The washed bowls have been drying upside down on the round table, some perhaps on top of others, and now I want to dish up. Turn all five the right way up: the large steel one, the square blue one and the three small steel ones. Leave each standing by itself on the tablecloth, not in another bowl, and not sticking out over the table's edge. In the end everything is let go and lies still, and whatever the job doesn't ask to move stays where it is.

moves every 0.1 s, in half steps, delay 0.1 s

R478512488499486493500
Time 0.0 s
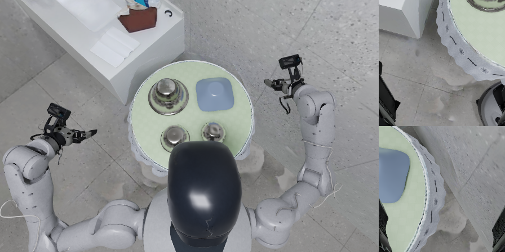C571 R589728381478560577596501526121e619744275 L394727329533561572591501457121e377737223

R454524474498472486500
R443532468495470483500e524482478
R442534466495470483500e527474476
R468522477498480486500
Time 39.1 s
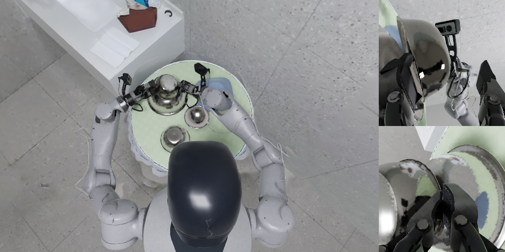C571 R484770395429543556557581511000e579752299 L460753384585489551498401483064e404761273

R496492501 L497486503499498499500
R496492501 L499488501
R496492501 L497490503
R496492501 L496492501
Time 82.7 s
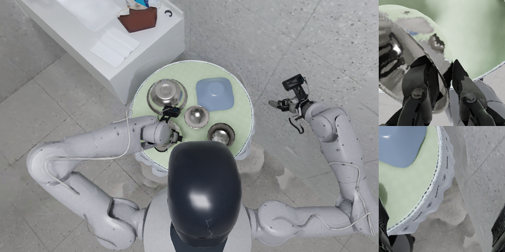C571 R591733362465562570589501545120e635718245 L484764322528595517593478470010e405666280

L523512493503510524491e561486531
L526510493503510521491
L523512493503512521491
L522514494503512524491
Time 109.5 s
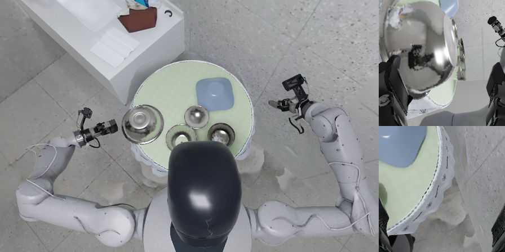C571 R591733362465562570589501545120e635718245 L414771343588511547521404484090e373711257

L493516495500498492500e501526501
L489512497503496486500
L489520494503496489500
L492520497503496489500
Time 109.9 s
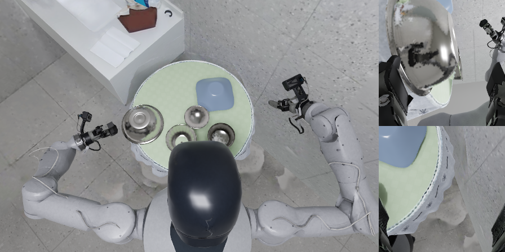C571 R591733362465562570589501545120e635718245 L412774342587504548514402483090e374716258

L492514497503496489500
L492514497502496490500
L494508500502498493500
L499510501503498494500
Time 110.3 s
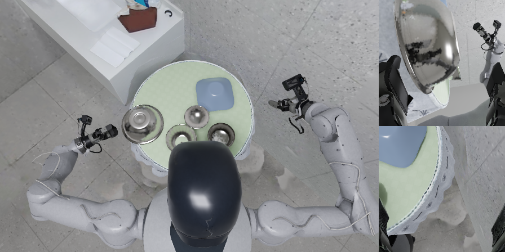C571 R591733362465562570589501545120e635718245 L410777341586497550507402482090e374723257

L500510503503496494500
L500510500502496493500
L499508501503498494500
L499508501503498494500
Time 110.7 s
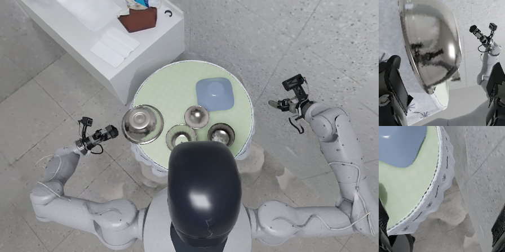C571 R591733362465562570589501545120e635718245 L410779341585493552504402481090e375728256

L497508503503498494500
L499510501503498494500
L500510503503496494500
L499510501502496493500
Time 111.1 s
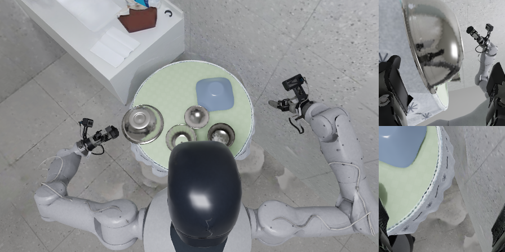C571 R591733362465562570589501545120e635718245 L410781341584489552500402479090e376732256

L497508500502496493500
L499508501503498494500
L499508501503498494500
L498506504
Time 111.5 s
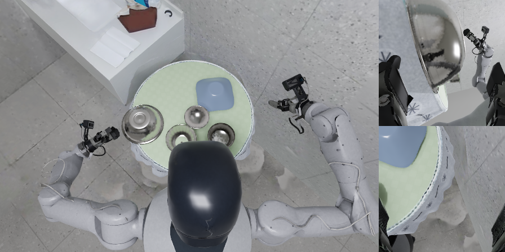C571 R591733362465562570589501545120e635718245 L409783340583485554496403478090e377736255

Le505516490
Le502512490
L498498504
hold
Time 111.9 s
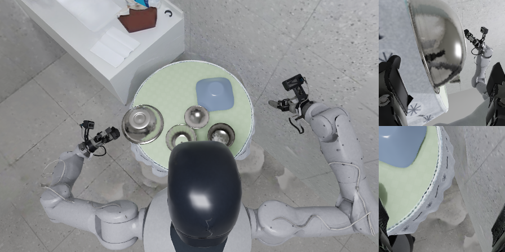C571 R591733362465562570589501545120e635718245 L409783340583484554496403477090e378738254

hold
hold
hold
hold
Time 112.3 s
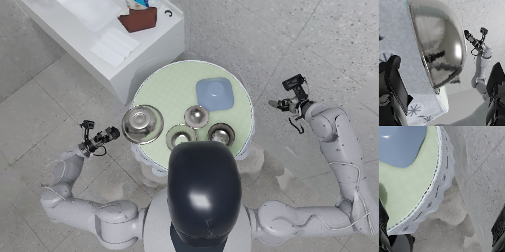C571 R591733362465562570589501545120e635718245 L409783341582483554496403477090e378739255

hold
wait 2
L511500501
L524500502
L531500501
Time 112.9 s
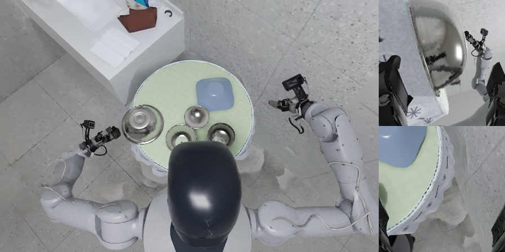C571 R591733362465562570589501545120e635718245 L411783341582483555495403477090e378739254

L521498502
L521496502e501508486
L524496505e501510483
L529496506
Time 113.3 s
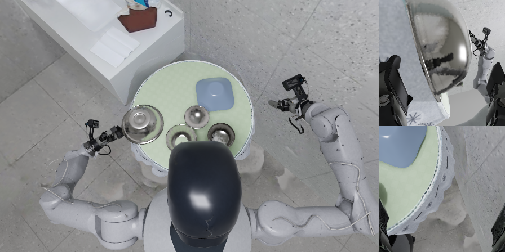C571 R591733362465562570589501545120e635718245 L416784342582484554496403477090e378739253

L521498502
L521498502
L525500504
L532496506e503512489
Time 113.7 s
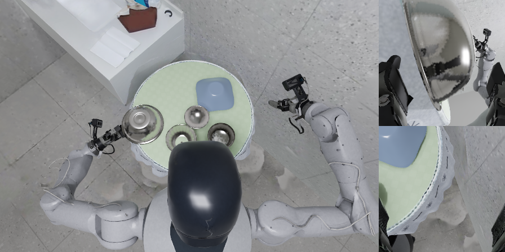C571 R591733362465562570589501545120e635718245 L420784343582484555496403478090e378740252

L524496502e505516485
L508480500
L501468499
L501444501499498501492
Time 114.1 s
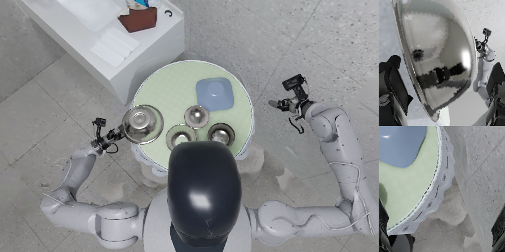C571 R591733362465562570589501545120e635718245 L424782344582483554495403477090e378740250

L506430503496498501492
L521414505493500501478e477440469
L534408510490498501482e480438472
L548410511492498500471
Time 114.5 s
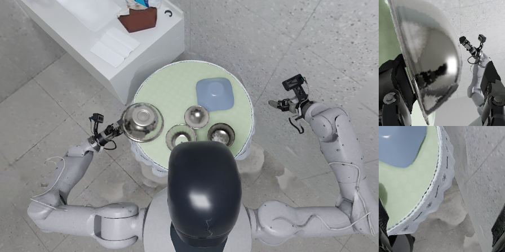C571 R591733362465562570589501545120e635718245 L426768346581487557496402483072e374730246

L558422510492500500480
L560438510493502498475
L556446511496502498484
L542470508493500504473
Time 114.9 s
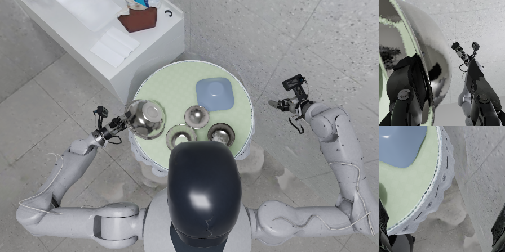C571 R591733362465562570589501545120e635718245 L437754348580490559496401490040e371721244

L529486506490500507480
L522492504491500505472
L521490505493500504482
L524480505496502501493
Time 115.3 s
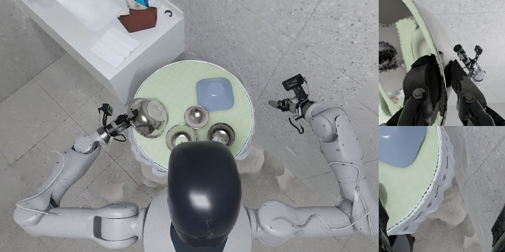C571 R591733362465562570589501545120e635718245 L443752350580497560499400497007e371719244

L524474505499502501494
L529460506498500510495
L532450506498500515500
L530436503498502524500
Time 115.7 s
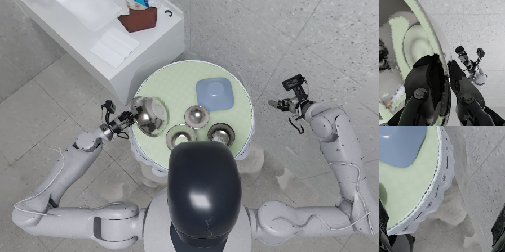C571 R591733362465562570589501545120e635718245 L447748351580502560502400501005e371717244

L525432504497502530500
L515448502502502517497
L507472499504502504497
L501496499
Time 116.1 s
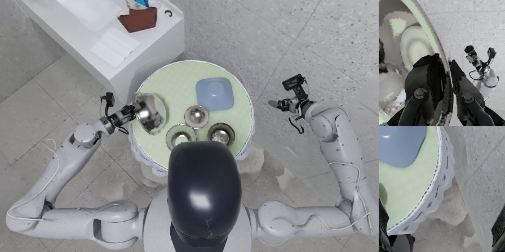C571 R591733362465562570589501545120e635718245 L451738352579516559518402503004e371712243

L501494499
L501494499
L501494499
L501494499
L501496499
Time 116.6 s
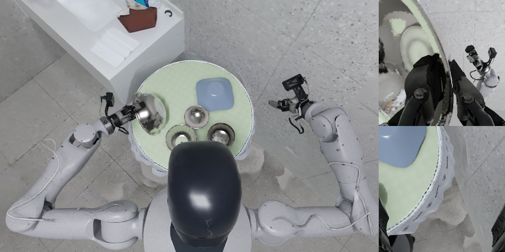C571 R591733362465562570589501545120e635718245 L451738352579517559518402503004e371712243

hold
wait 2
L503502503504504516497
L507504505506508530497
L511498509508510533497
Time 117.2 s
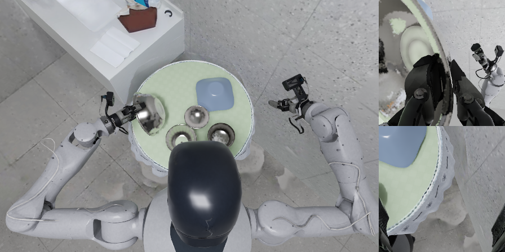C571 R591733362465562570589501545120e635718245 L452739352579523557527404502004e371712244

L512500510508510533497
L515502511508510533497
L518502511508510533497
L521504514508510533497
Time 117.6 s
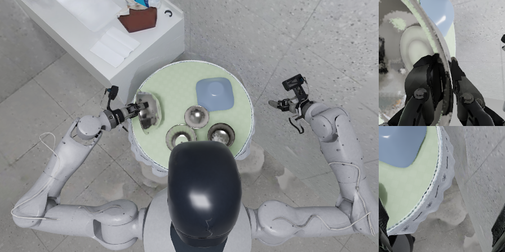C571 R591733362465562570589501545120e635718245 L454741353575540553551414494004e372718249

L521506514507510531497
L522512512506510530497
L521516514509510530497
L517512509505506520497
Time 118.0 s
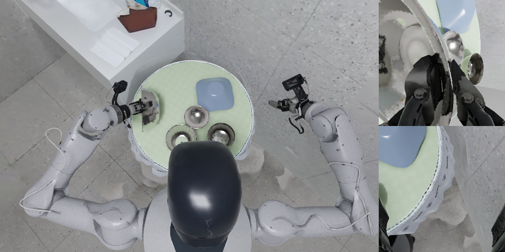C571 R591733362465562570589501545120e635718245 L457743355567555550569429486004e374724258

L515512508502506517497
L515520511505508523497
L517518509503506521497
L518518508503506521497
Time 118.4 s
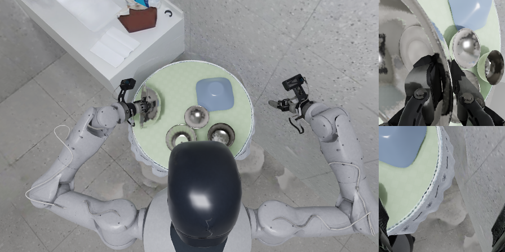C571 R591733362465562570589501545120e635718245 L460747357560564549579442480004e377726264

L518520511506506524497
L518520511503506521497
L519518509503508521497e522508539
L518520511505508526497
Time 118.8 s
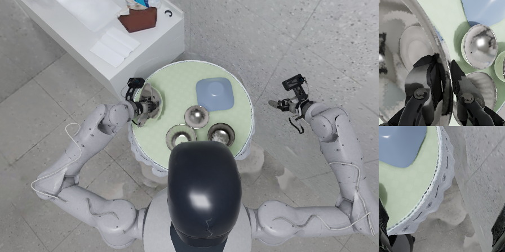C571 R591733362465562570589501545120e635718245 L462751359551571548586456474004e380726271

L519520509503506521497
L519520509503506521497
L517522509505506526497
L517520509505506523497
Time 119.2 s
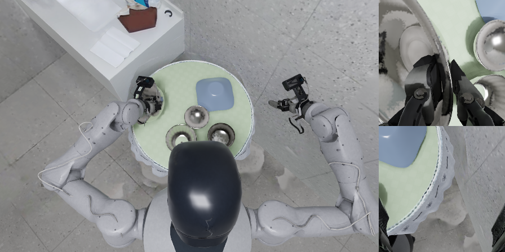C571 R591733362465562570589501545120e635718245 L465755361540578549591473469004e385726278

L517520509505506523497
L517522509505508526497
L518520508502508523497
L517522509505506523497
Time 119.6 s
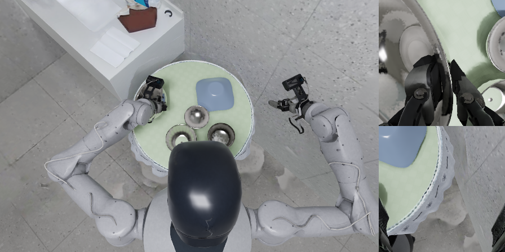C571 R591733362465562570589501545120e635718245 L468759362529582549593490463004e389724285

L515524511505506526497
L517522506502506523497
L514520509505506523497
L514524509506508524497
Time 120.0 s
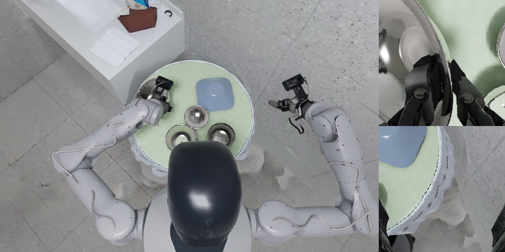C571 R591733362465562570589501545120e635718245 L470763364517585551591507459004e395721291

L514524506505508523497e527468527
L512524508503506524497e528464528
L509524510505506526497
L512526508505506523497
